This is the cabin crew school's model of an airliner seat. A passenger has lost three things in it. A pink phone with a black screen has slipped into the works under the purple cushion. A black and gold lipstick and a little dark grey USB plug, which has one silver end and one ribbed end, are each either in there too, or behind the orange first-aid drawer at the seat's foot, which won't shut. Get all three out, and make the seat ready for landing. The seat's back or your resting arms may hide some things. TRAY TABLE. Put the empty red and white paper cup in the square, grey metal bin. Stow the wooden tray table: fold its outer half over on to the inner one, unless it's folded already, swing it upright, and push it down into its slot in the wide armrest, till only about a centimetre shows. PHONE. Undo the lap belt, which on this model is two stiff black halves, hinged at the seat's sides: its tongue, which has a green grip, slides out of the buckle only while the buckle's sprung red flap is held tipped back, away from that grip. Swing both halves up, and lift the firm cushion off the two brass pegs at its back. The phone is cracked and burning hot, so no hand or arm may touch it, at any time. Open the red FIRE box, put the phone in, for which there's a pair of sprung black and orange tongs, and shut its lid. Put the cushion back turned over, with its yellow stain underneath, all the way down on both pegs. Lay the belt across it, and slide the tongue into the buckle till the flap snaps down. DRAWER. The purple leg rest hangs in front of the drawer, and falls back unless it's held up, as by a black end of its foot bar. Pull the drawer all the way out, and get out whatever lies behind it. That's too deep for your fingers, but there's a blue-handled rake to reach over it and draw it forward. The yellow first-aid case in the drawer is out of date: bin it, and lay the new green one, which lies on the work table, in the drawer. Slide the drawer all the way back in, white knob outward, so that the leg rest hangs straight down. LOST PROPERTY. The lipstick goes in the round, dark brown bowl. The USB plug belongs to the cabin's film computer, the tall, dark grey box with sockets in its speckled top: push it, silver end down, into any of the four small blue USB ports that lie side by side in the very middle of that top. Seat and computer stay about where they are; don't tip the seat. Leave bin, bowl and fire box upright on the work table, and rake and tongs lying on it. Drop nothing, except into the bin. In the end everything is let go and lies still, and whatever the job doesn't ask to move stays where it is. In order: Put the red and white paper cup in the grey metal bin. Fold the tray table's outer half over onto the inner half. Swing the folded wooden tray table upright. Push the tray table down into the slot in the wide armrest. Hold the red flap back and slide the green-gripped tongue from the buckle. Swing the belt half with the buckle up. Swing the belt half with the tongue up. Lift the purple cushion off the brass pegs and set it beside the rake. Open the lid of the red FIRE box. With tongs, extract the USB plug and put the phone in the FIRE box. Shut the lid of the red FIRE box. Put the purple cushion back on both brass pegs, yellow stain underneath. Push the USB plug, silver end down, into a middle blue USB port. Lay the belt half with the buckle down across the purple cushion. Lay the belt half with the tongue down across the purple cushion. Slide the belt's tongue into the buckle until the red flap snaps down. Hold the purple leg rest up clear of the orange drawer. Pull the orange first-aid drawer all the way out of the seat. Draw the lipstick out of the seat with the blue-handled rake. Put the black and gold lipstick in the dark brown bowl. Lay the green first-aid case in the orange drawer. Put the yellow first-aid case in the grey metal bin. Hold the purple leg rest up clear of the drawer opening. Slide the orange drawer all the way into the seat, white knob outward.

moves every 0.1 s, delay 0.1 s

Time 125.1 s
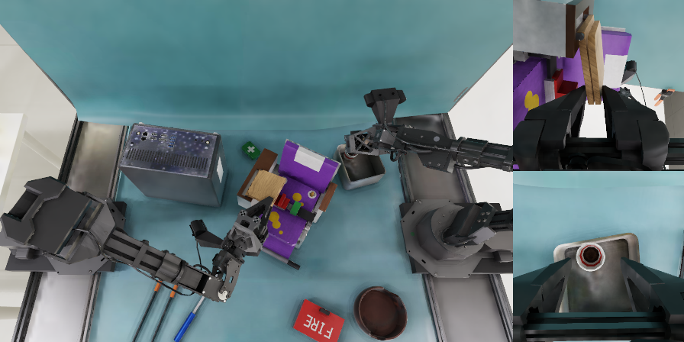C565 R569692361492586551599500514049 L504672312547507588495401511015

L503506501501500502493
L502504501499500498490
L501500501497500494490
L500494503492500484490
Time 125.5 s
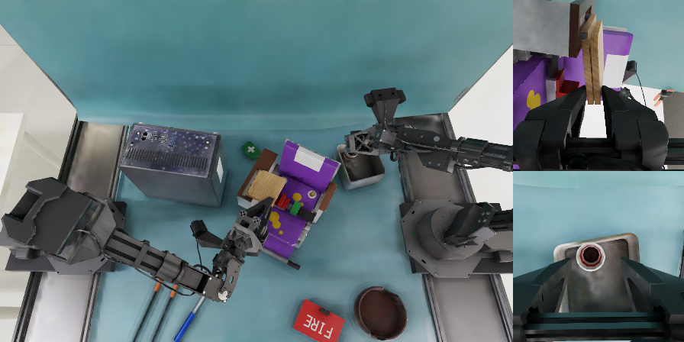C565 R569692361492586551599500514049 L504673312547507588491401513014

L498489504488500477490
L495485504486501472490
L494485505485501471490
L492486506485501471490
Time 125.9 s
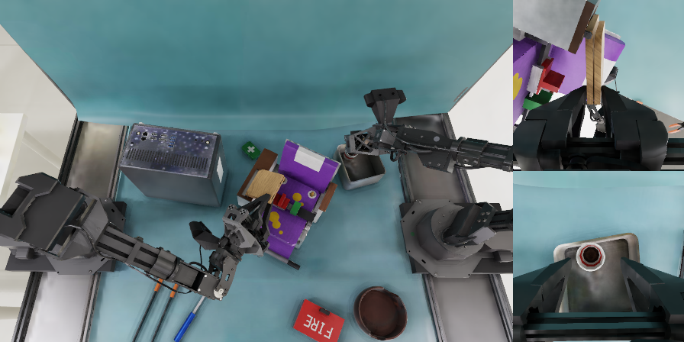C565 R569692361492586551599500514049 L502668312549506587459413529013

L491487507485501471490
L490490507485501471490
L489490508485500471490
L488493508485501470490
